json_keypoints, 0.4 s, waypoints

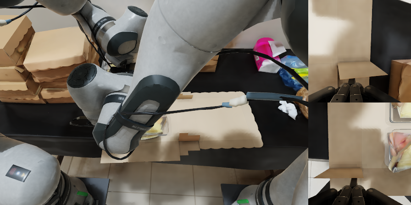R 208 167 86, 9 -1 -100, 6 -100 2, 0. L 449 187 76, -9 30 -95, -8 95 31, 0. Camera -101 -5 724, 59 5 -81, 5 -100 -3
{"right": {"points": [197.8, 168.5, 205.1, 207.8, 177.0, 85.4, 209.1, 156.7, 85.8]}, "left": {"points": [460.2, 151.3, 190.0, 448.6, 196.9, 79.2, 450.3, 177.9, 73.0]}}

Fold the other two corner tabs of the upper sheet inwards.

{"right": {"points": [197.5, 170.9, 204.6, 209.4, 181.8, 85.3, 210.8, 161.5, 85.3]}, "left": {"points": [450.3, 152.0, 196.2, 434.5, 196.5, 85.4, 435.8, 177.4, 79.4]}}
